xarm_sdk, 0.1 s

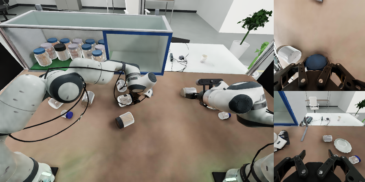R 405 -329 260, 75 -1 -66, 3 -100 4, 88. L 559 70 33, 28 39 -88, -82 -39 -43, 71. Camera -144 34 822, 71 -1 -71, 2 -100 3
right.set_servo_cartesian([404.6, -329.3, 260.0, 176.7, -48.4, 3.9])
right.set_gripper_position(850)
left.set_servo_cartesian([558.8, 69.6, 33.0, -154.1, 12.0, -58.9])
left.set_gripper_position(683)

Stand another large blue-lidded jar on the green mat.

right.set_servo_cartesian([404.6, -329.3, 260.1, 176.8, -48.4, 3.9])
left.set_servo_cartesian([551.8, 71.1, 46.1, -154.6, 6.4, -61.6])
left.set_gripper_position(586)
